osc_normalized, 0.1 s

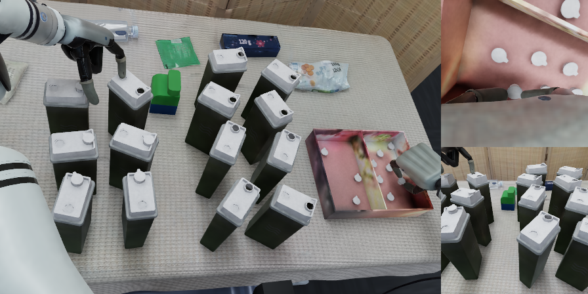R 361 -540 40, 3 -8 -100, 93 36 -1, 15, tips -11 100 114, -29 113 142, -31 81 89, -41 86 70, -56 84 59. L 479 179 221, -54 -43 -72, 82 -46 -34, 94, tips -11 71 140, -2 152 148, 13 80 96, 28 85 79, 41 88 64. Camera -5 199 853, 47 -28 -83, -14 -96 25

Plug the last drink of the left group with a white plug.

[0.000, 0.001, 0.067, 0.002, 0.002, 0.000, 0.96, 0.000, 0.000, 0.000, 0.000, 0.000, 0.000, 0.000, 0.000, 0.000, 0.000, 0.000, 0.000, 0.000, 0.000, 0.000, 0.000, 0.000, 0.000, 0.000, 0.000, 0.000, -1.00, 0.000, 0.000, 0.000, 0.000, 0.000, 0.000, 0.000, 0.000, 0.000, 0.000, 0.000, 0.000, 0.000, 0.000, 0.000]
